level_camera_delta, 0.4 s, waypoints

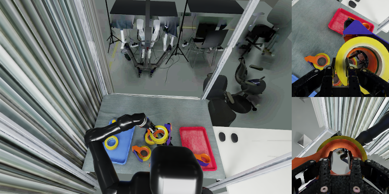R 109 943 407, -58 -70 41, -61 5 -79, 34. L 81 902 450, 57 81 13, 43 -16 -89, 23. Camera 1284, 1 78 62, 100 -2 0

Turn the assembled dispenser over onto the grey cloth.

R500500500501500500541 L506518498499498499525
